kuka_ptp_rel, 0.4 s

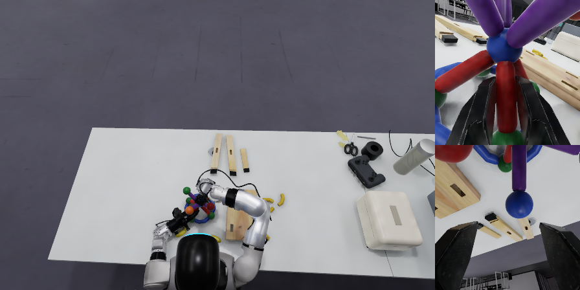R joints -108 -38 89 0 2 15 74, 329 -17 182, 38 -4 -92, 48 87 15, 55. L joints 5 10 0 5 -20 6 -57, 279 44 52, 57 -82 0, -78 -54 33, 17. Camera -103 -45 1184, 54 -1 -84, -1 -100 0

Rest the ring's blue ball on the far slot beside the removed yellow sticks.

R: PTP_REL {A1 1.47, A2 4.20, A3 1.79, A4 2.37, A5 -1.08, A6 3.11, A7 -1.72}
R: GRIP(56.5)
L: GRIP(0.0)
